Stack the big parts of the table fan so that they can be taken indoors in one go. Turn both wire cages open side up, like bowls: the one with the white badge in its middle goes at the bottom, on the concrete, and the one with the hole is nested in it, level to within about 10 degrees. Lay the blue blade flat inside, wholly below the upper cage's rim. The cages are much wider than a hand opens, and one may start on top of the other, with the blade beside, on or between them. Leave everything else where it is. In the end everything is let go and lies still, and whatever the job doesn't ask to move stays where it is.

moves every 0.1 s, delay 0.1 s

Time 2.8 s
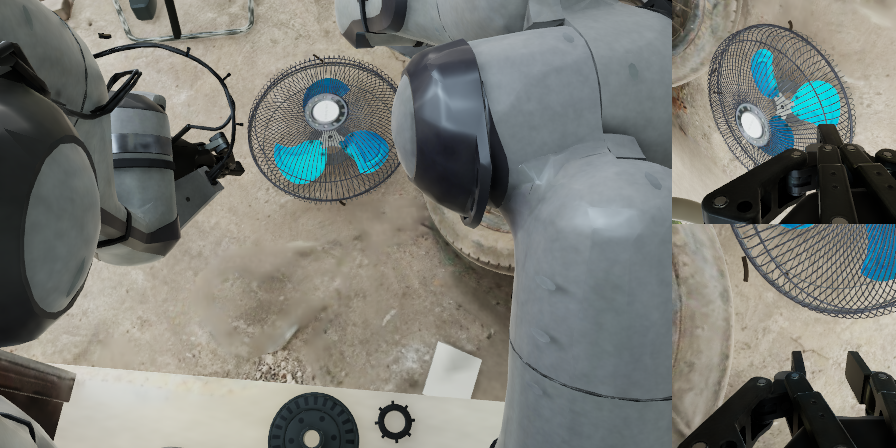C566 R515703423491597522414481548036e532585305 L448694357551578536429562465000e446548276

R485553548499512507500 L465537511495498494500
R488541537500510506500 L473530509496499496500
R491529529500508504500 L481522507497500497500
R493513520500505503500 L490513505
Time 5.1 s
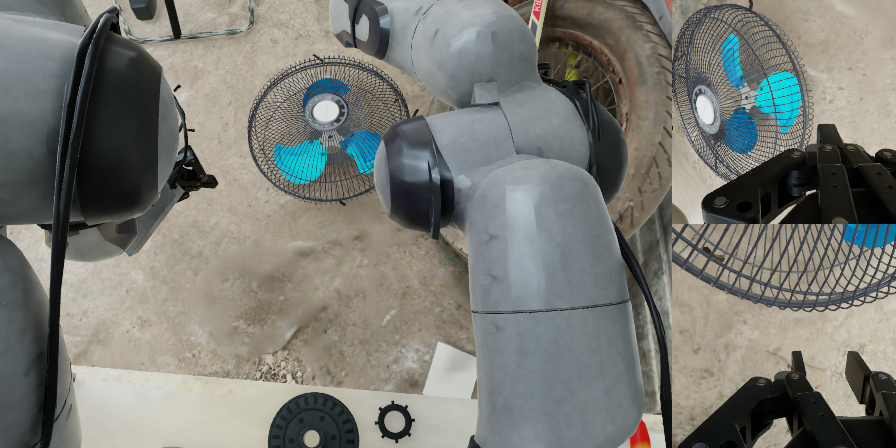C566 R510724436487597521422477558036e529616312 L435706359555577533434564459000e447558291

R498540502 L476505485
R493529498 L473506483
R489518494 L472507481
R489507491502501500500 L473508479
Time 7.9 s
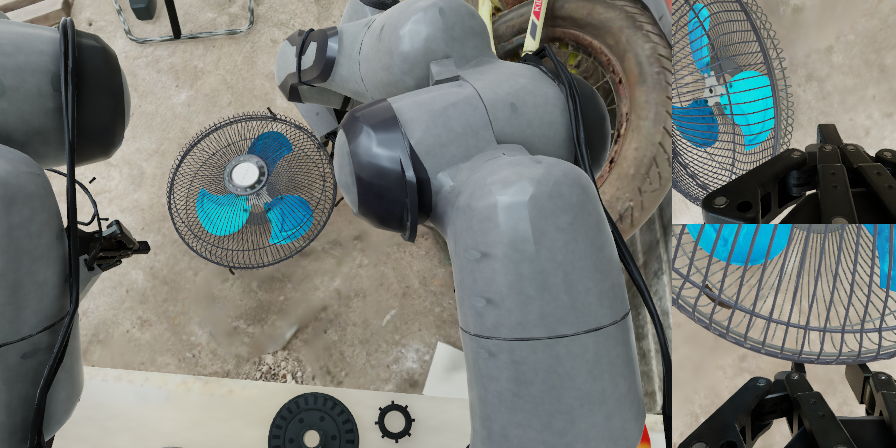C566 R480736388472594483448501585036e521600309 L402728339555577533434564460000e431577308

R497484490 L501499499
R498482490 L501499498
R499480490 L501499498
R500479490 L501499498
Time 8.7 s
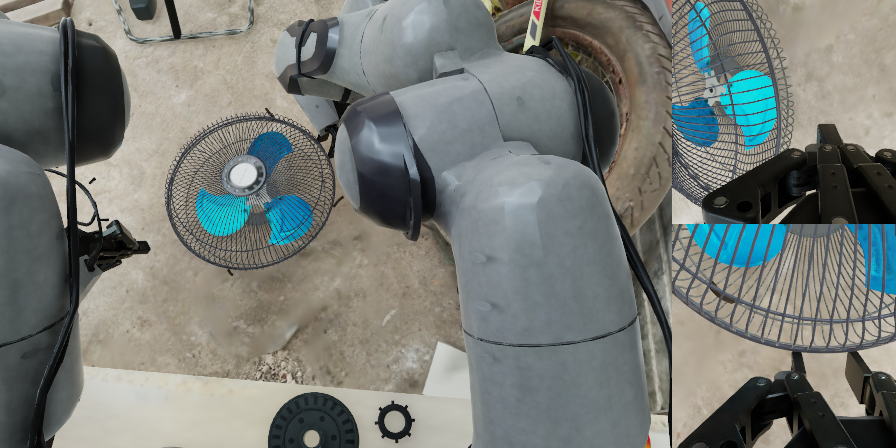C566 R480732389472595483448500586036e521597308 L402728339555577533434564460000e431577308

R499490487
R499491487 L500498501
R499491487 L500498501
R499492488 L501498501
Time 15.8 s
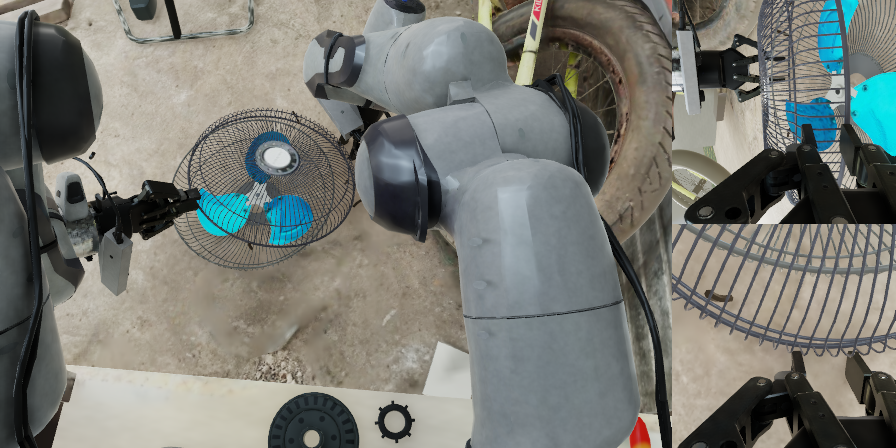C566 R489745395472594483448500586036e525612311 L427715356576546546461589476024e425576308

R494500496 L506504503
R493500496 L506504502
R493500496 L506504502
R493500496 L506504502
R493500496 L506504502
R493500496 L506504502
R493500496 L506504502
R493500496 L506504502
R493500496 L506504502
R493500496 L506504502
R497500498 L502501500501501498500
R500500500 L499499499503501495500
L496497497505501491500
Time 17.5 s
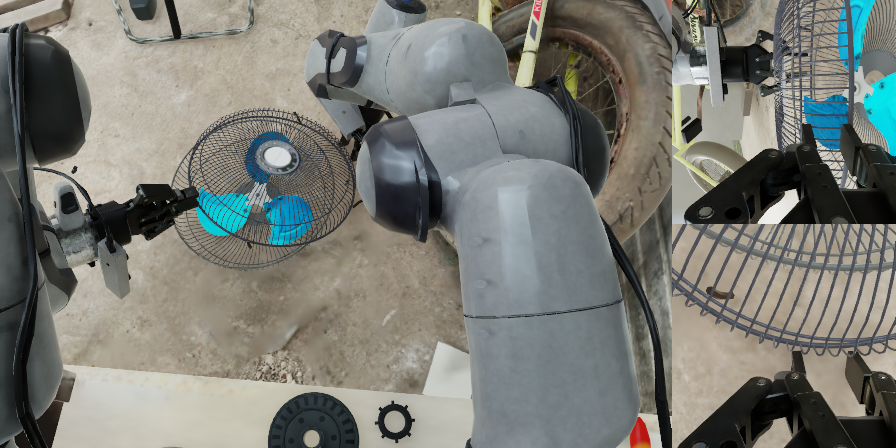C566 R490745394472594482448500585036e525612312 L426713357581528551476596485036e418584311

R500498502 L507505501506502489516
L513505503504503492500
L517502505503503493500
R497500499 L521494506502503495500
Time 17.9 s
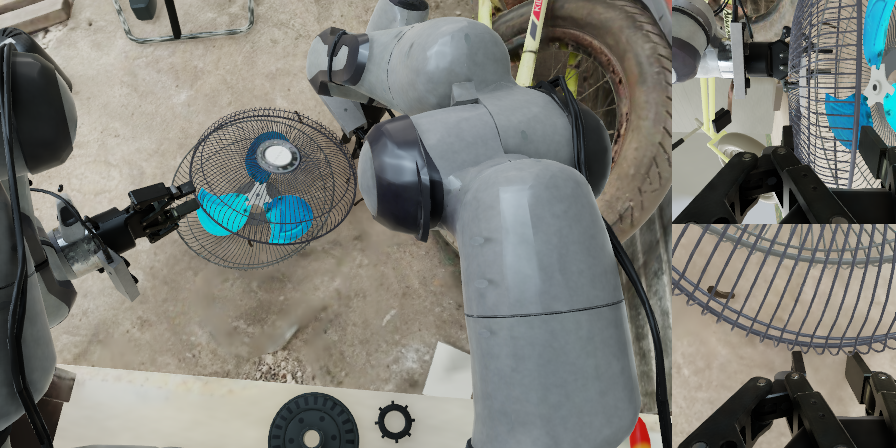C566 R490745395471594482448500585036e526612312 L428714358583516553487599492052e413590312

R498501500 L518486506502503496500
R502501501 L512473506502501497500
R505501502 L508462506502500496500
R506501502 L511453508502500496500
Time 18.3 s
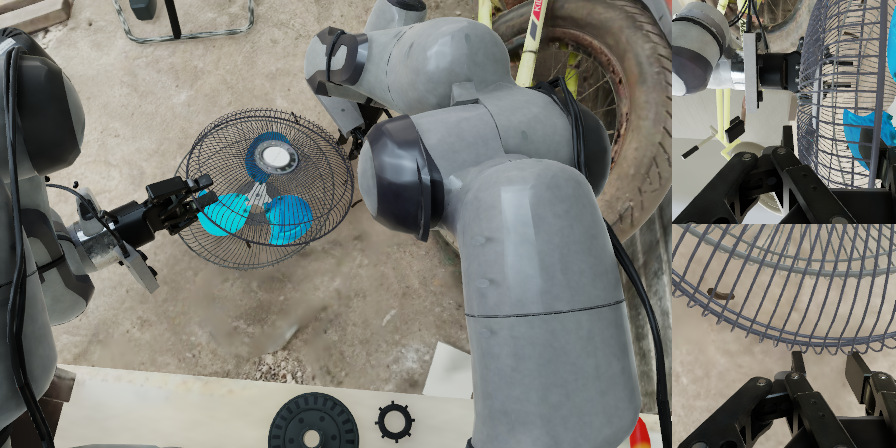C566 R489745394471594482447500585036e526612312 L435712361586509551492600496052e413591313

R507501503 L515447510501499496500e505457482
R507501503 L513454506499499497500e505459483
R508501504 L516453504499498497500
R510501505 L517454504498498497500
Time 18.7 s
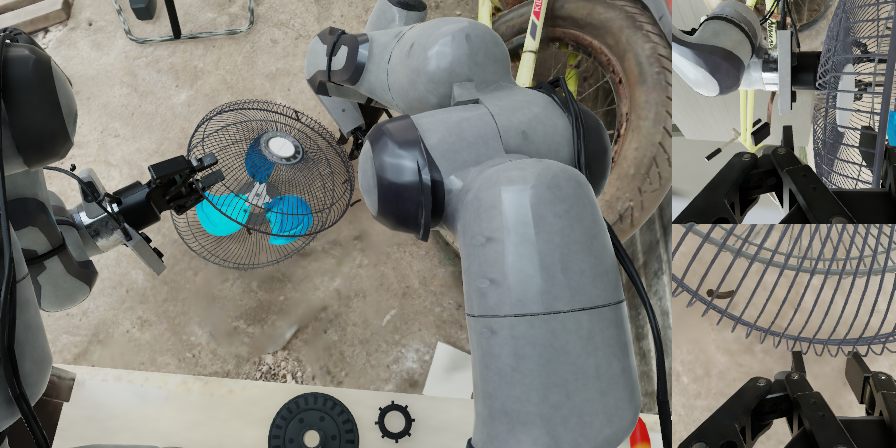C566 R489745394471594482448500585036e526612312 L440701367587502550497600501052e415586311

R509500505 L514462501497498498500
R515498507 L518461503498498497494
R520496509 L521460505499498496494
R520497509 L517467502498498496494
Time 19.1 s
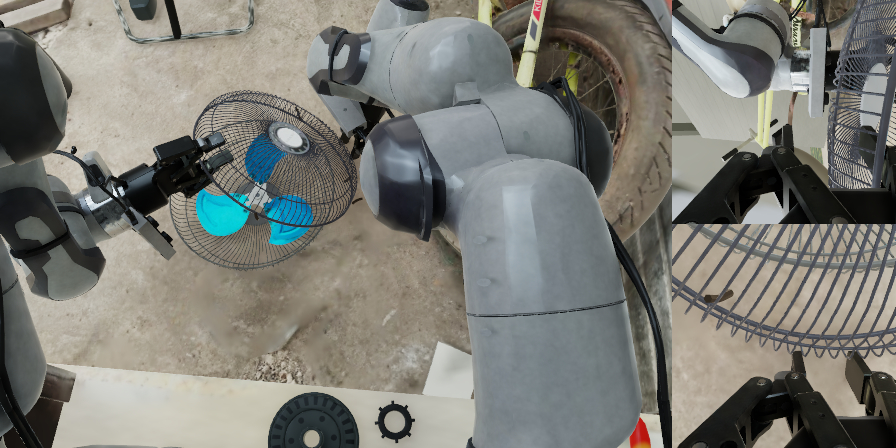C566 R490745395470594482448500585036e527613312 L446691370586497551501600504047e416581309

R528491508 L519466503498499495500
R533486506 L520466504499499494500
R529487504 L514471502499499496500
R528480500 L511475500498499497500
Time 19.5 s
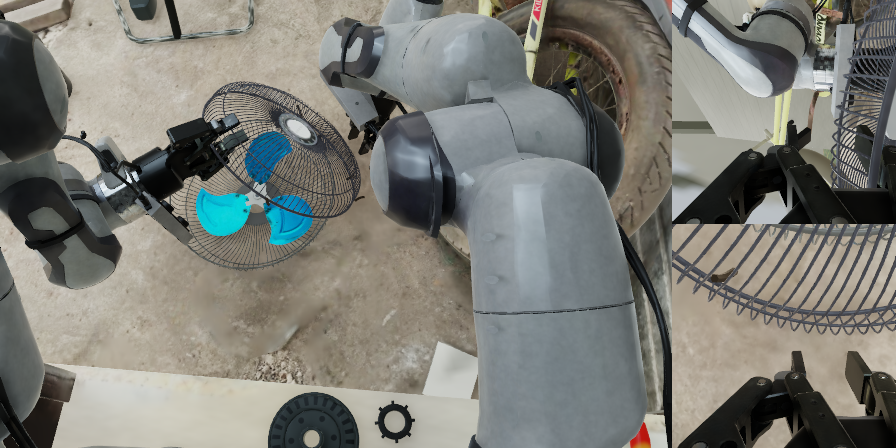C566 R496743397470594482448499586036e529612312 L453684374586491550507600507046e418578308

R525475498 L507478498497499498500
R523472496 L505480497497499498500
R522472493 L504481497497499498500
R521474491 L503483496497499498500
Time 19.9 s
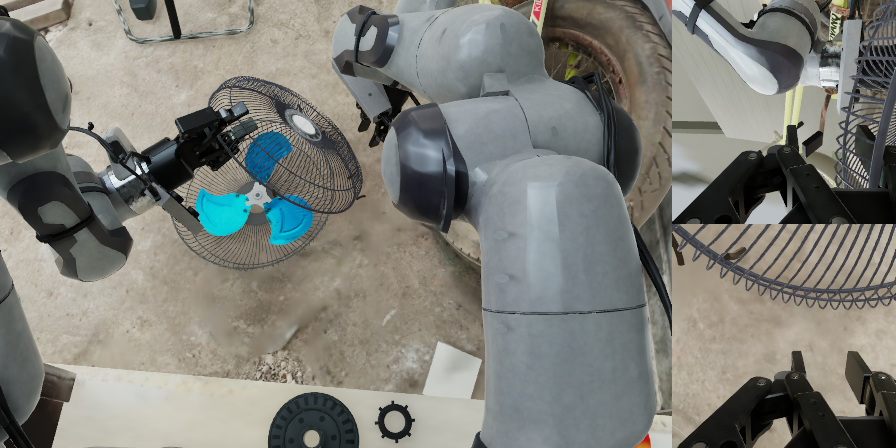C566 R501738399469594483448499586036e531609312 L457681376586488550509599509046e419577307

R520478490 L502484495497499498500
R518482490 L500485494497499499500
R515487490 L500487495497499498500
R513490491 L500489495497499498500
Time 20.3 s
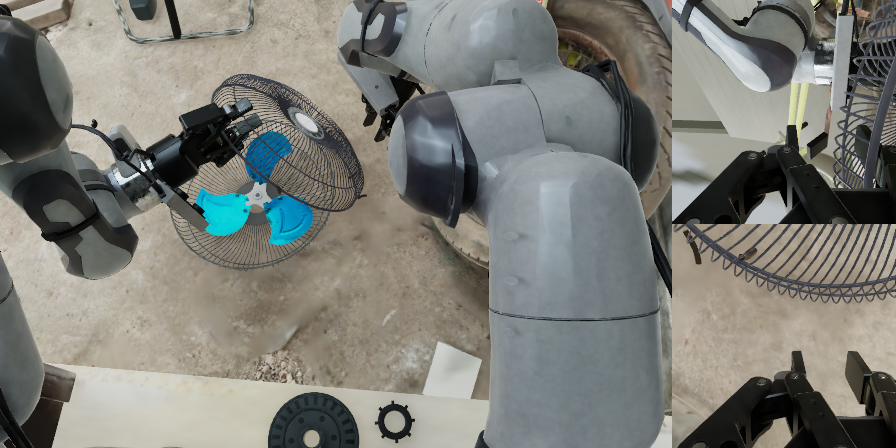C566 R503735398469594483448499585036e532605311 L458680377585486550510599509046e420577307

R511492492 L501492496498499497485
R511492493 L501495496498499497485
R511492494 L500496496498499496471
R510492495 L498495495499499496485
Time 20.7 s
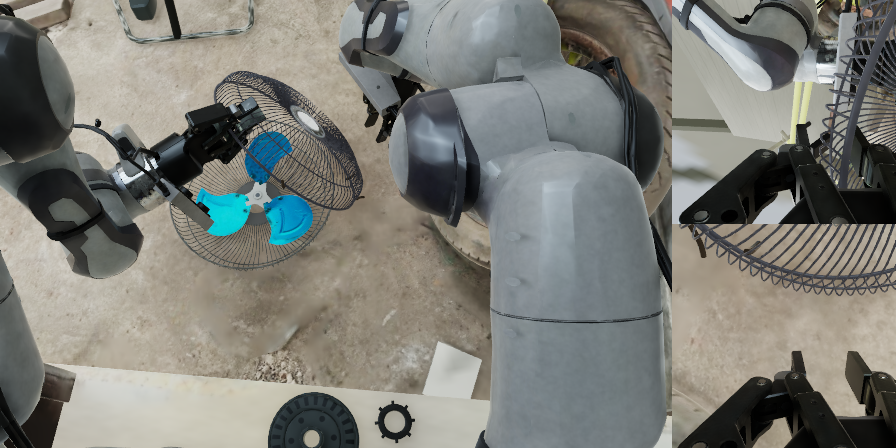C566 R504734398470594482448500585036e533603311 L460680377585484551513599510026e420578308

R507494495 L496496495499500497469
R503497497 L495495496499500498479
R499500498 L495494497499500499483
R498503500 L494493498499500500486
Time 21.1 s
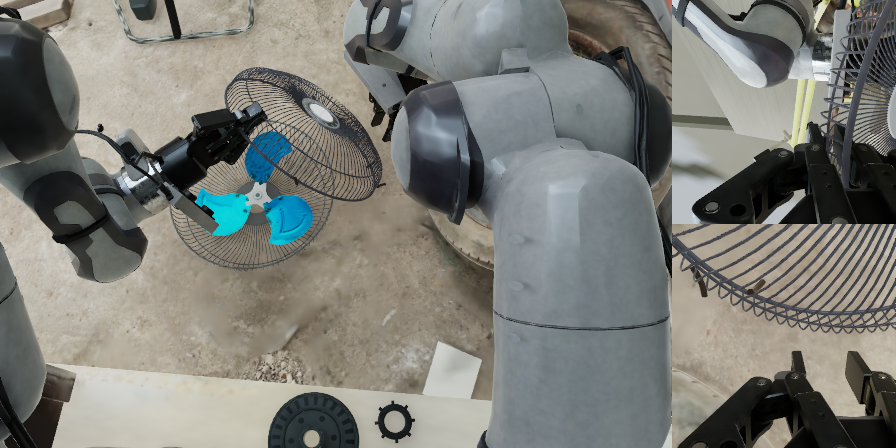C566 R506732396471594482448501585036e533601311 L460681376584483551514599509014e420578308

R498504502 L494492499499500500486
R498503503 L495493499499500500486
R498503504 L496493498
R498503504 L499493498
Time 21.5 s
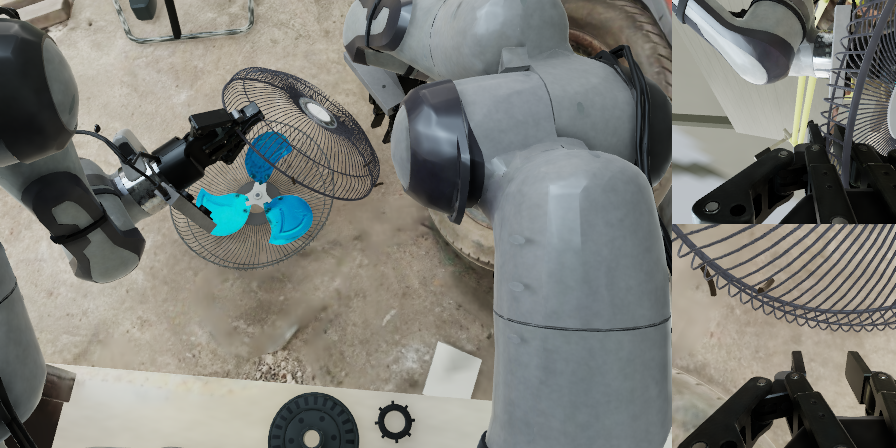C566 R506732396471594482448501585036e533601311 L459680377584483551514599509014e420578308

R499503503 L500495497
R499503503 L501497496
R500503502 L502499495
R500503502 L502501495
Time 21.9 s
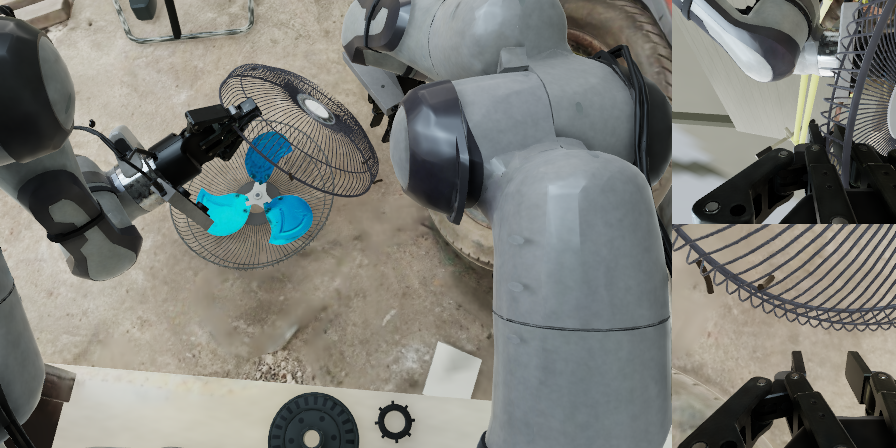C566 R506732396471594482448500585036e533601311 L458678377584483551515598509014e420577308

R500503502 L502501496
R499502502 L501502498
R499501502
R499500503
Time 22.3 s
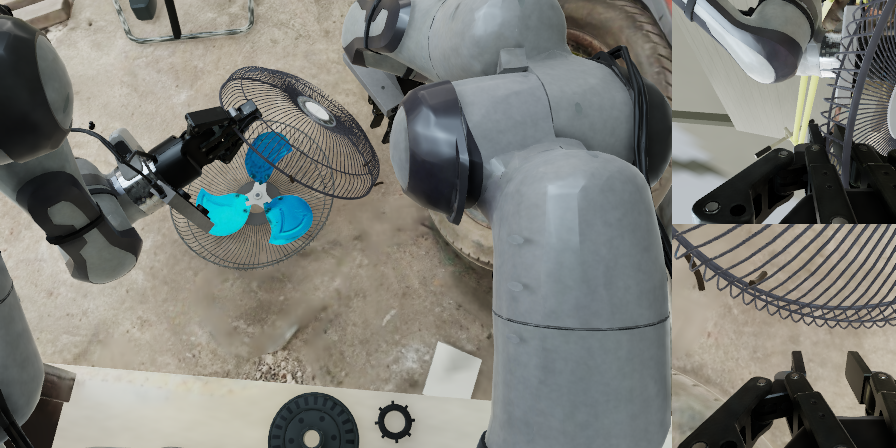C566 R506733396472594482448500585036e533601311 L459678376584483552515598508014e420577307

R499499503
R499499502
hold
hold
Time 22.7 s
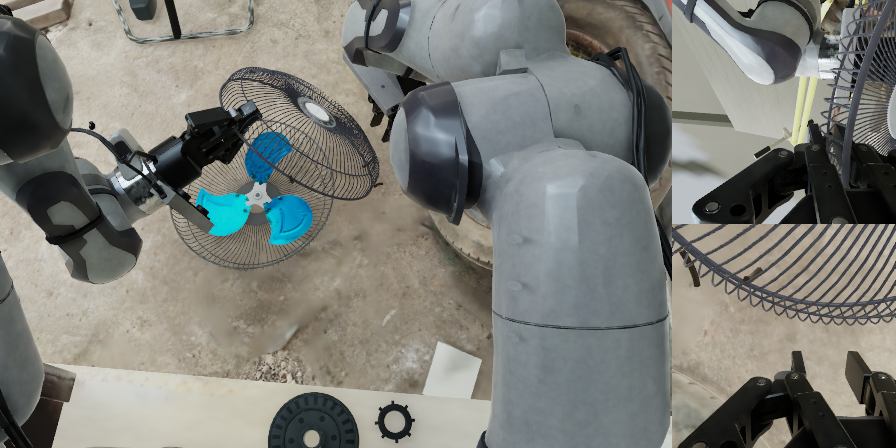C566 R506733397471594483448500585036e533601311 L459679376584483551515599508014e420577307

hold
hold
R503480491500503494500 L504479514498500504490
R508461484501505488500 L508457527496500509490
R514444472502507484500 L508440534491500515490
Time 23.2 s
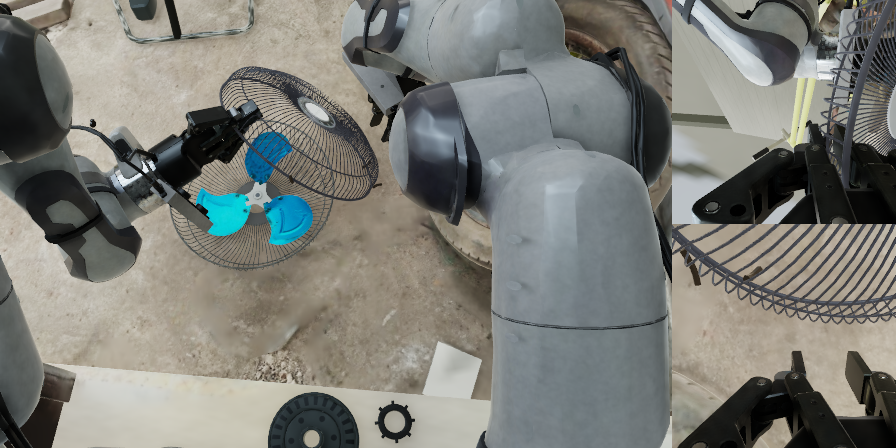C566 R506731397473595484449501586036e531598309 L459677378585487551511599507014e422572304

R519431459503506481500 L506428535488500518490
R525427447504505482500 L501431526487499520490
R529428438504504483500 L497441516486499521490
R533433432505504486500 L490460509486498521490
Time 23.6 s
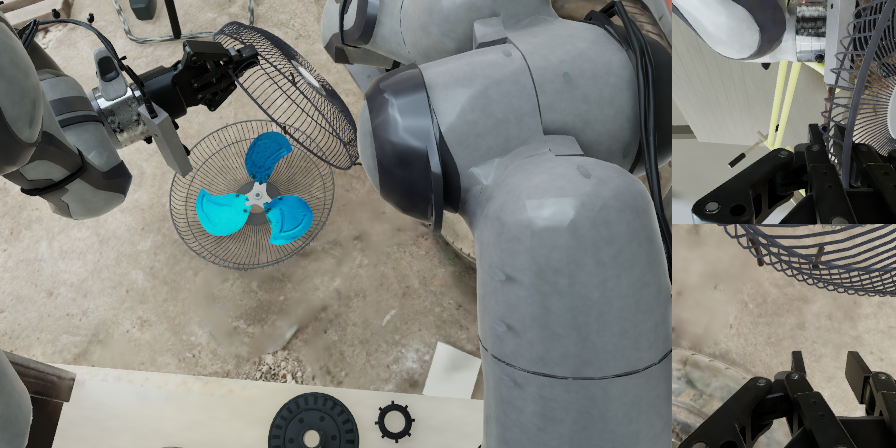C566 R509714392487599489454503589036e526580302 L460657390586512549489599495014e428555289

R534438430505504487500 L486475507486498520490
R534441429506503489500 L482488507486499520490
R532443430507502490500 L480497509486499520490
R530443430508501492500 L477502513486499521490
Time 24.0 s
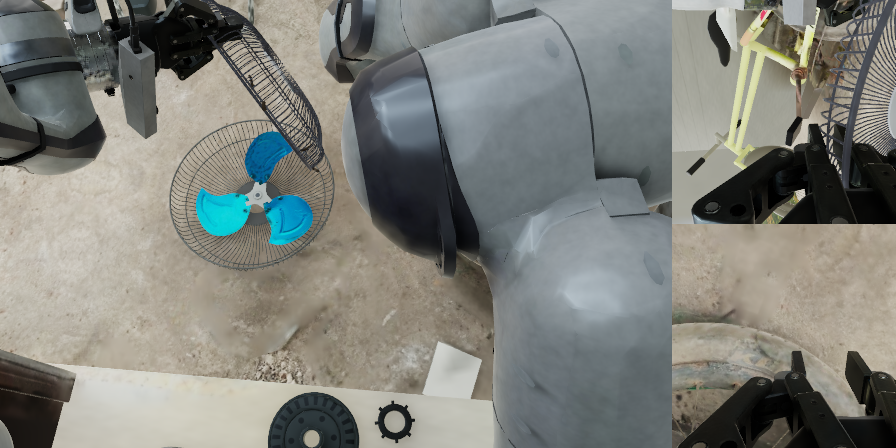C566 R518697376497600496457502590036e526559285 L454651390579542545464591479014e430546276

R528443431509501493500 L475505517486499521490
R527443431510501495500 L473509518486500521490
R526443431511501496500 L471513518486500521490
R525443432512500498500 L468517517487500521490
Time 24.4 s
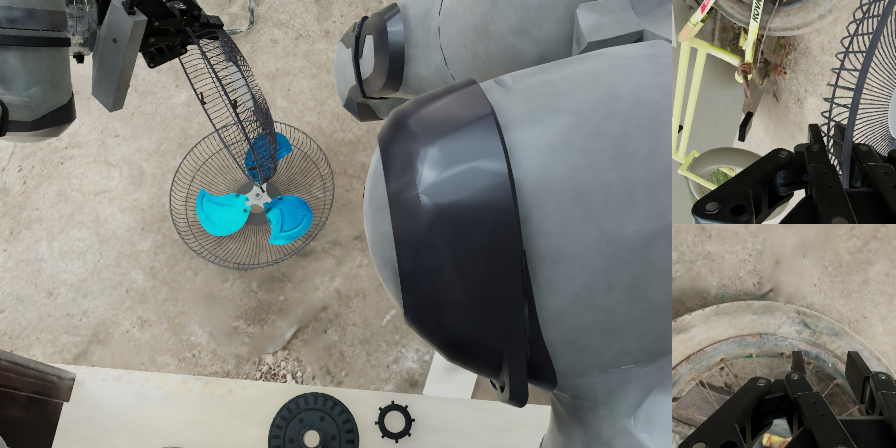C566 R527682362502600505458496591036e531545265 L446653392567565536444576467014e431545274

R524443432512500499500 L466522518487499522490
R523443433513500501500 L464529519486499522490
R522442435514500502500 L463535520486499523490
R520445440515500503500 L462541520486500523490
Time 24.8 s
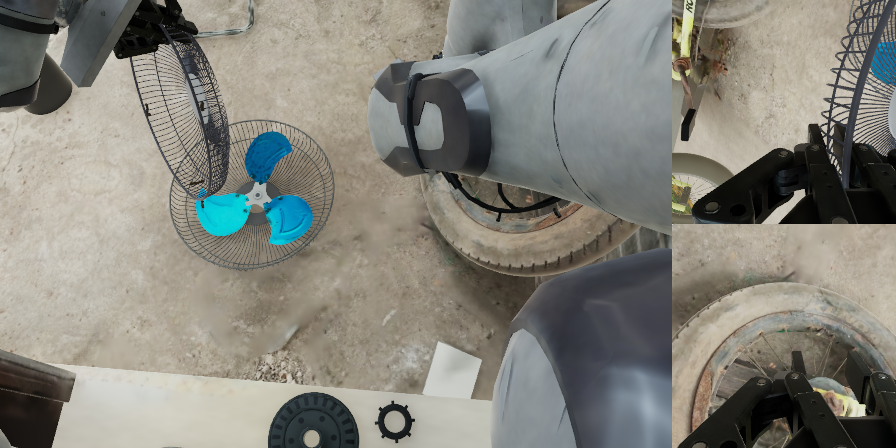C566 R535666348502599516459486590036e539538241 L434658392550583526428556459014e433546277

R518449445515499504500 L461546521486500523490
R513460455513499503500 L460551520486500523490
R508471464510498502500 L459554520486500524490
R504484474507498500500 L458559519486500524490
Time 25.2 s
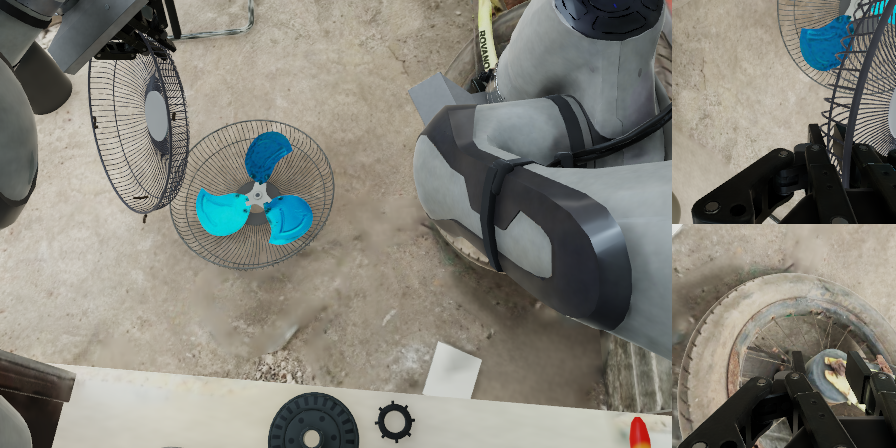C566 R539655339498597526461475589036e545538221 L424668393533593514419535454014e435551284

R502493482504498499500 L457563518486500525490e516545552
R502498487502498498500 L457568517486501525490e516551553
R503500490501498498500 L457571517486501525490
R503500491501498498500 L457574515486501524490
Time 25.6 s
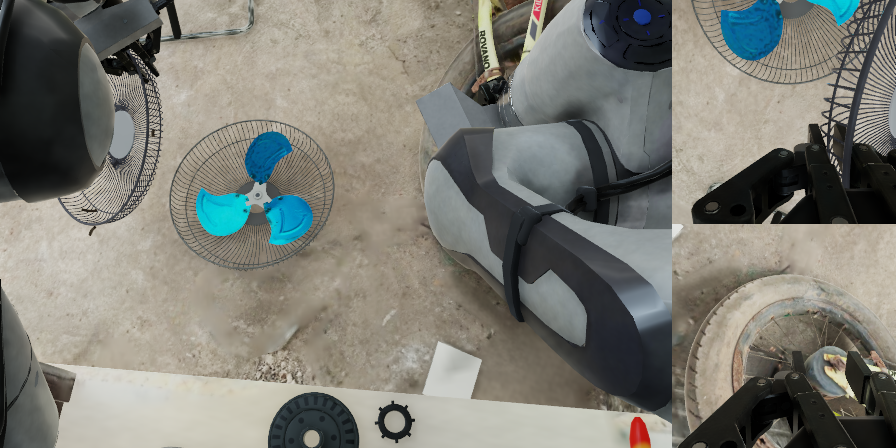C566 R539654337497596528461473588036e547539214 L410686394507600499412505452014e440563297

R503500491501498498500 L456576514486501525490
R503499491 L457579512486501526490
R502498493 L459580510485501527490
R500497495 L461582508485502527490
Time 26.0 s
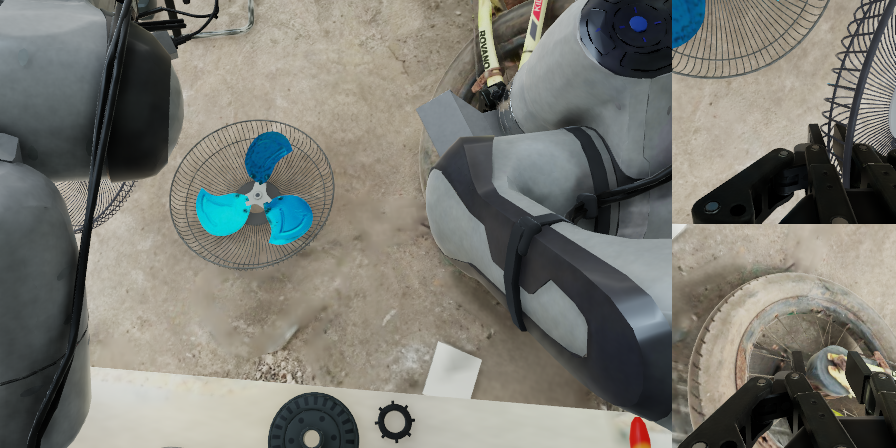C566 R540654335498596528459474587036e547539213 L399703395487598488413482453014e444577307

R500497498 L462583506485502527490
R499498500 L464586504485502527490
L465588502485502527490
L474572502488502520490
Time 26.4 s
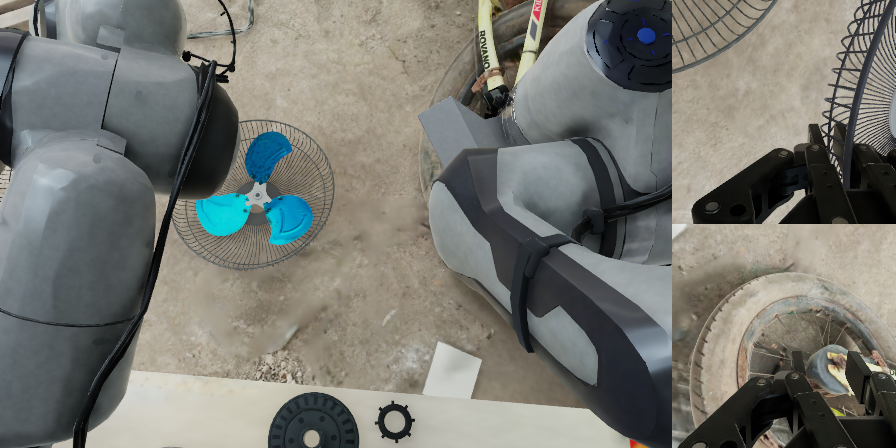C566 R540653334498596529459473587036e547540210 L389727394462589474421454459014e448602316

R500502502 L483555503492502514490
R500502502 L490537503495501508490
R500502502 L492522501497500505490e488529503
R500502502 L492514499497499503490e488519503
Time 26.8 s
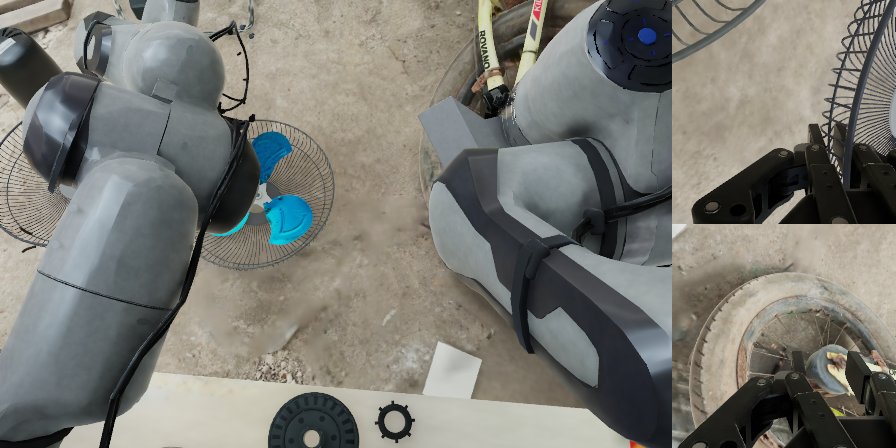C566 R540653334498596529459473587036e547540210 L388738396455585472424447463014e448616318

R500502502 L493513497497499502490
R500502502 L494514495497499501490
R500502502 L496515493496499501490
R500502502 L497515492496499501490
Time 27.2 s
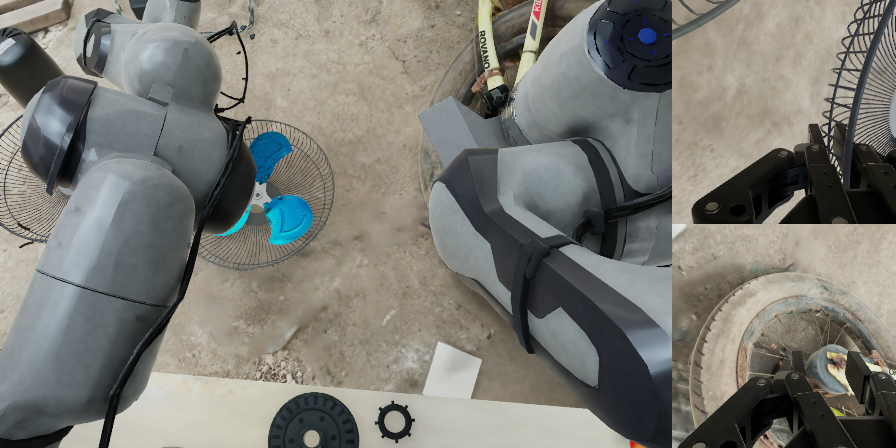C566 R540653334498596529459473587036e547540210 L387737397454584473424447463014e447617318

R500502502 L497515492496499501490
R500501502 L496515493497499501490
R500501502 L496515493497499501490
L496514495
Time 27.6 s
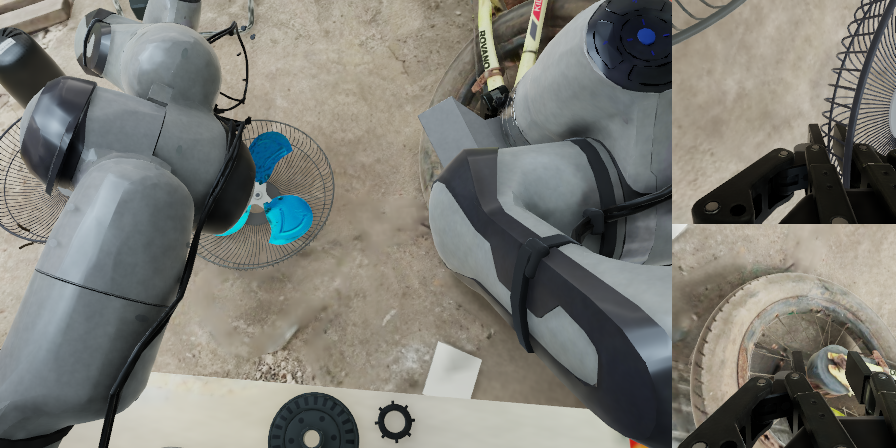C566 R540654334498596529459473587036e547540210 L387738396454584471424446463014e446618318

R500500502 L497510497
R500499502 L499505500
R500499502
L502497501
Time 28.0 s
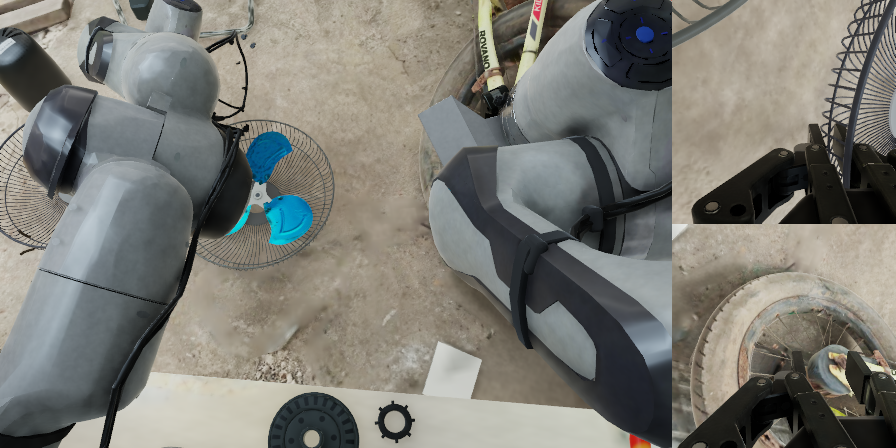C566 R540654335498596529459473587036e547540211 L386742395454583470425445464014e445621319

L501496500
L500497499
L500497498
L500497498
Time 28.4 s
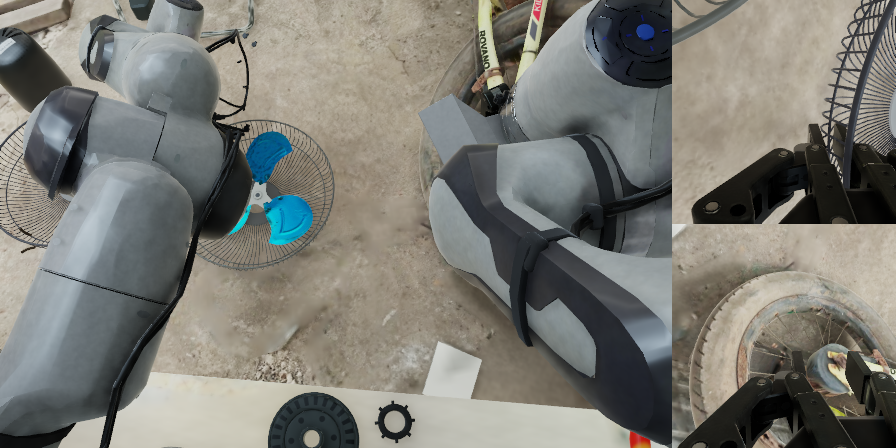C566 R540653335498596529459473587036e547540211 L386741396454583470425445463014e444621319

L500498498
L500498498
L500498498
L500498498
L501500500501499498490
L502502501502500496490
L502503501502500496516
L502504500502500496516
L503504499501500496516
L504505499501500496509
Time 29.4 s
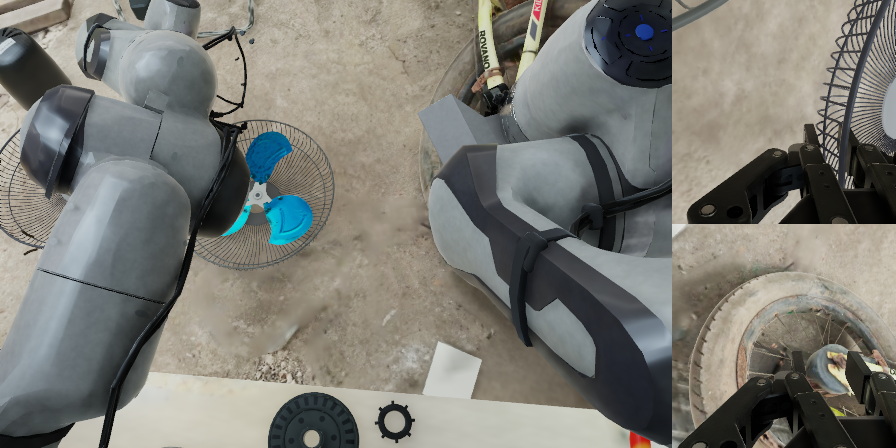C566 R540653335498596529459473587036e547540211 L385740396454584470425446463030e444620319

L505506499501500496500
L505508498501501496500
L505508498501501497500
L504506499501501497500
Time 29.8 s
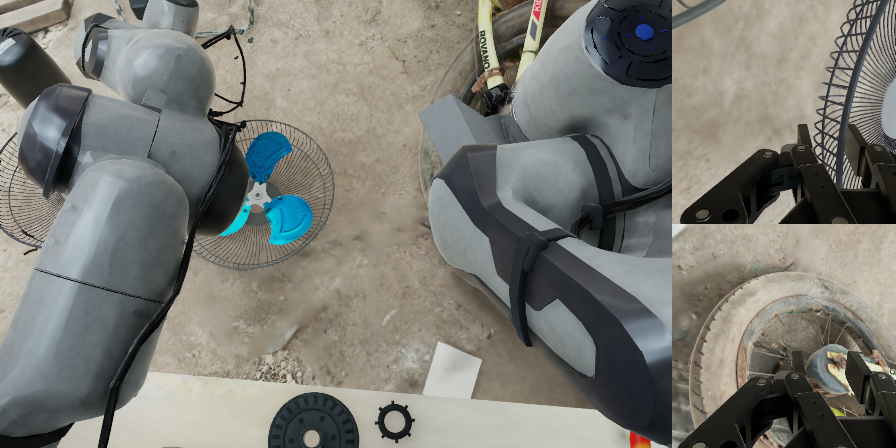C566 R540653335498596529459473587036e547540211 L386741396455584471424447462030e444620319

L503503500
L502501501
hold
L507489504
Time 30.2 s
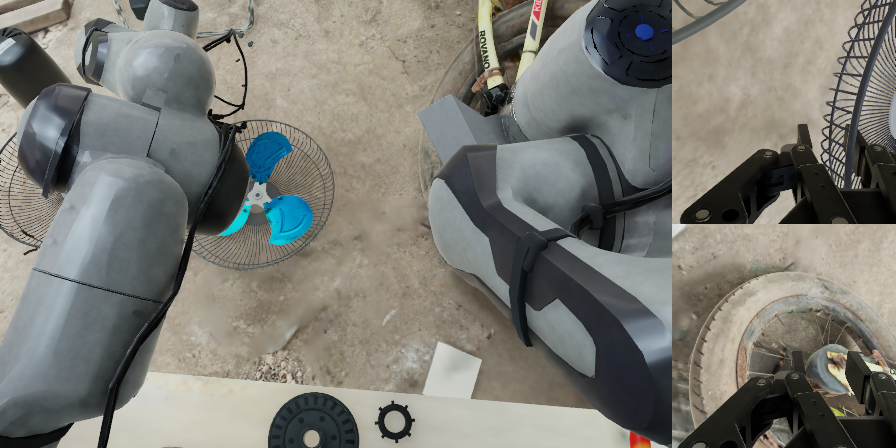C566 R540653335498596529459473587036e547540211 L386742396456585472423448463030e444618319

L512479507
L517465510
L522453510
L526458504500498493506
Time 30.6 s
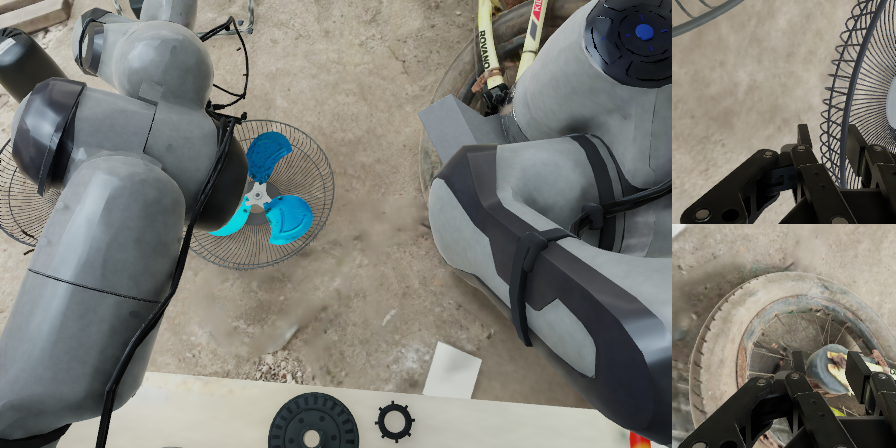C566 R540653335498596529459473587036e547540211 L390735400458587473422450462030e445614318

L528466499502497486506
L542477491504495482506
L554483487504494480500
L567487486504494482500
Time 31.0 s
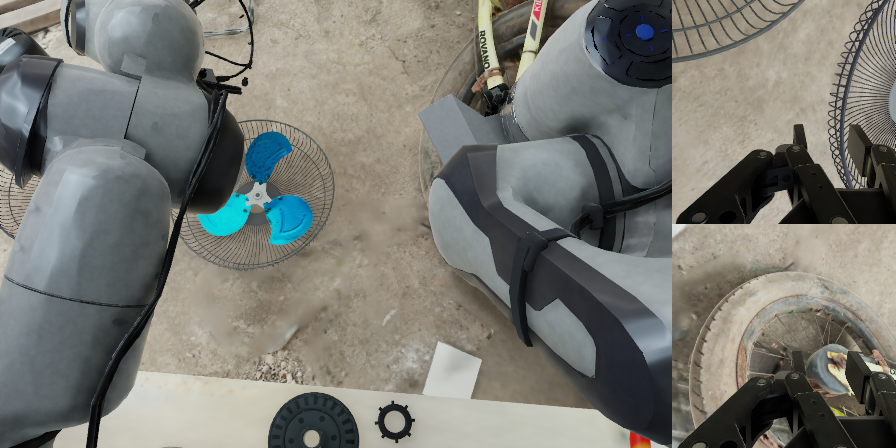C566 R540654335498596529459473587036e547540211 L401726401473593476417465457036e446604317

L574489486504494485500
L576491486503494490500
L576493486503494493500
L575495486502492497500e521480487
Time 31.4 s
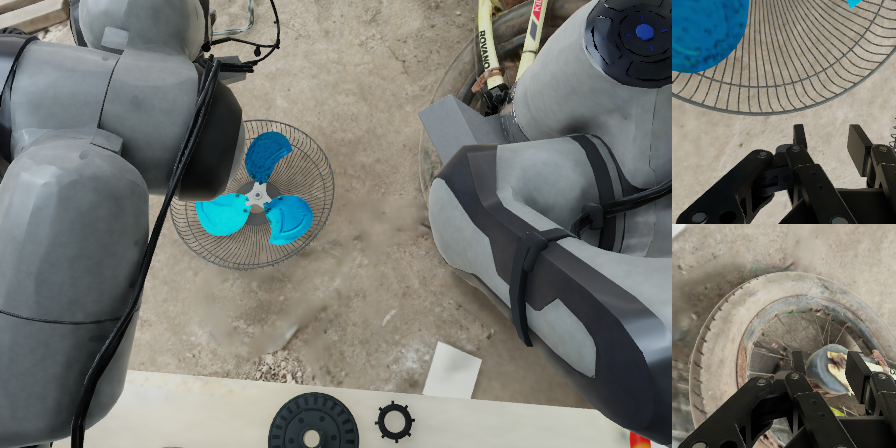C566 R540653335498596529459473587036e547540211 L424722399489597479414480453036e450594314

L574496488502491499500e522485488
L572498489502491500500
L568499490502491502500
L567502491502490506500
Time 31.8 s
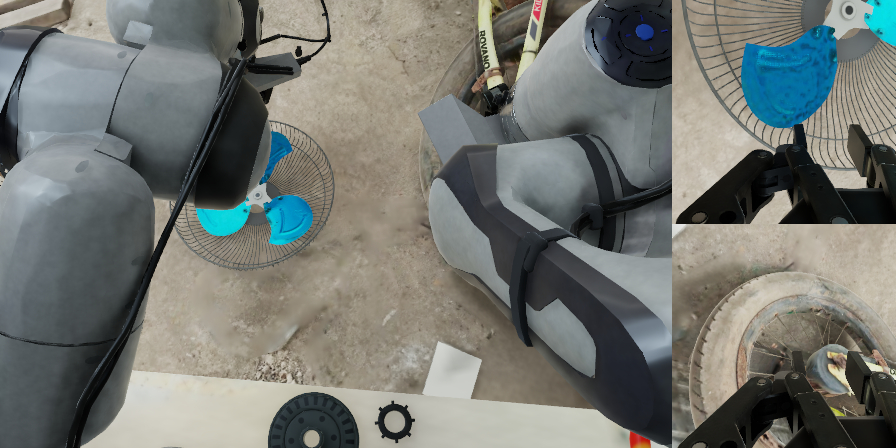C566 R540654335498596529459473587036e547540211 L449721396494598480417484447036e457590310

L568505492502488508500
L557510495502487512500
L545514499502487515500
L526516504501489515500
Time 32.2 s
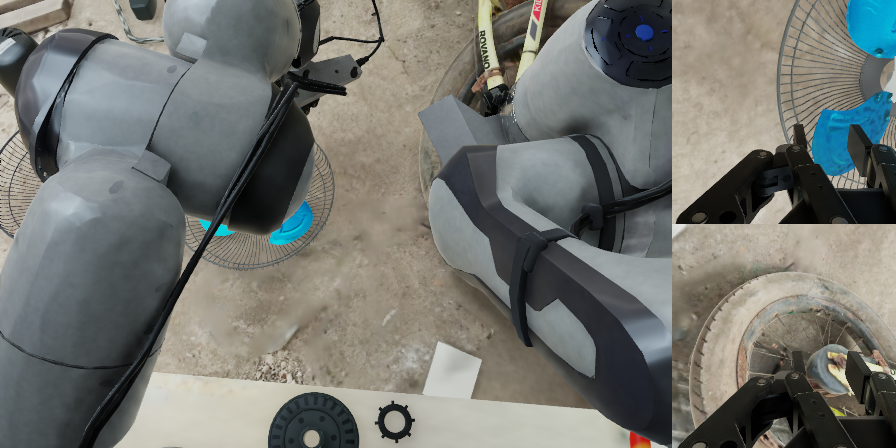C566 R540654335498596529459473587036e547540211 L472722391490598481425480437036e466591307

L511516510501492514500
L499514513501495512500
L492510513501497510500
L489507512501498508500
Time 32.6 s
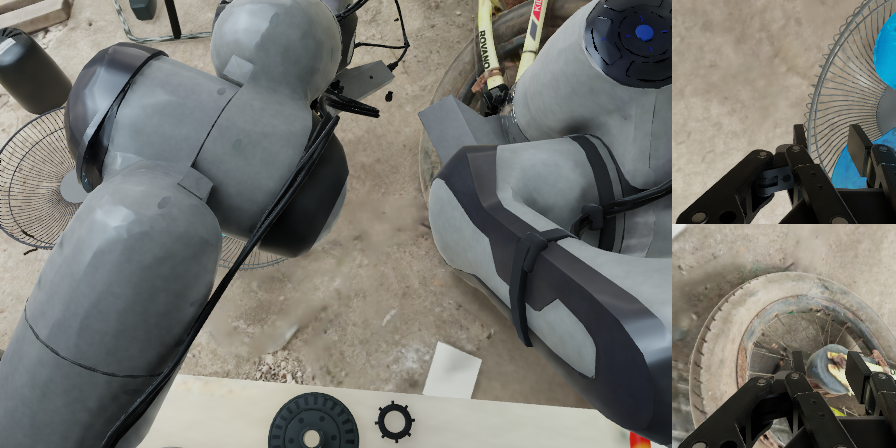C566 R540654335498596529459473587036e547540211 L476725391486597480429476434036e470594306

L490504511501499508500
L491503510501499507500
L493504509500499507500
L495503510501499506500
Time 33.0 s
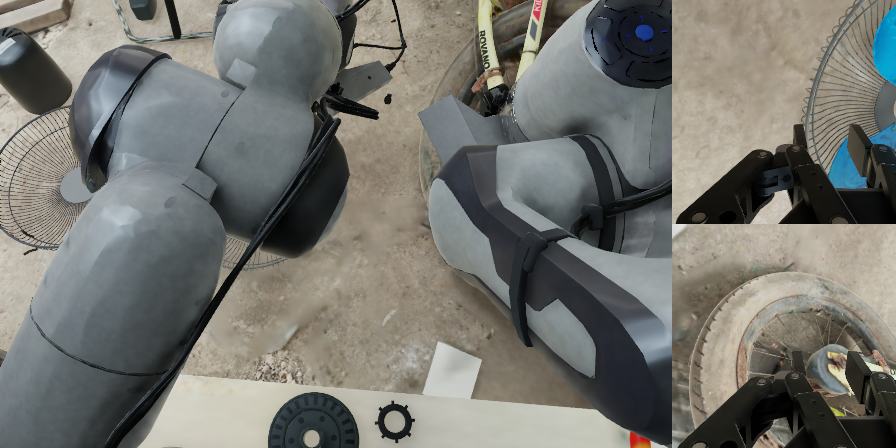C566 R540654335498596529459473587036e547540211 L473726392483596479430473433036e471596306

L500502510501500504500
L503500509
L504498506
L502497503
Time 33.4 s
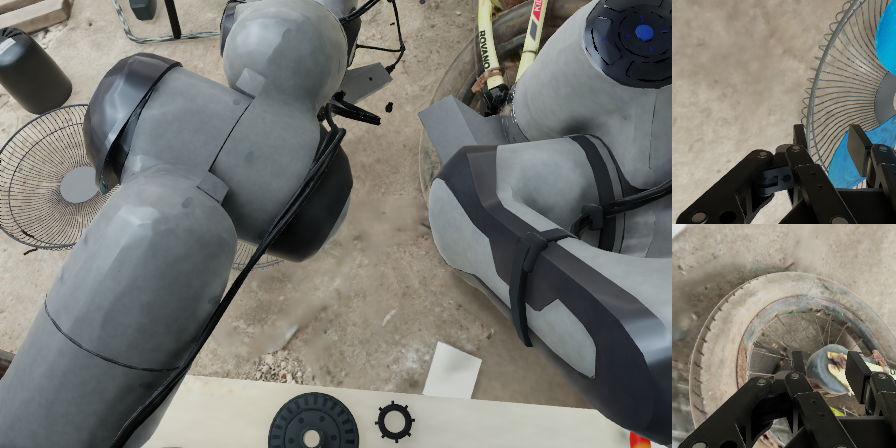C566 R540654335498596529459473587036e547540211 L473727394480596480431472433036e471599307

L500497501
L499497499
L499498498
L500499498
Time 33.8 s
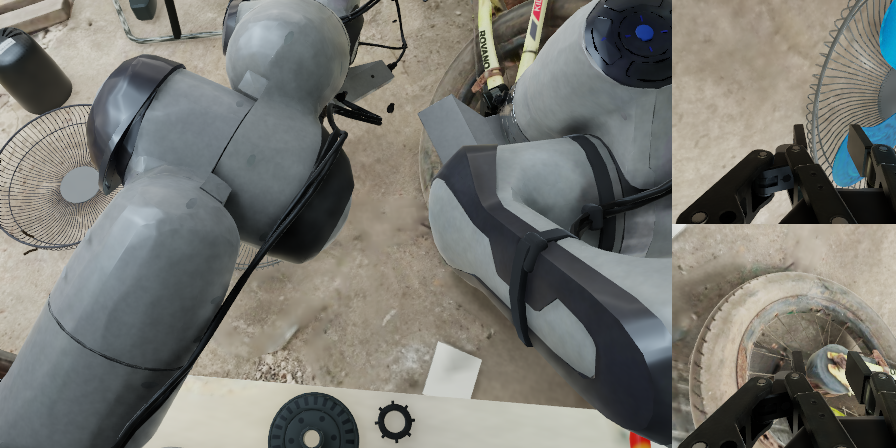C566 R540654335498596529459473587036e547540211 L473726395480596480431472433036e471599307

L500499498
L500499498
L500499498
L500499498
L500499498
L500499498
L500499498
L503508499502500497492
L505518499504500495492
L503528498504500495492
L501535495503500496500
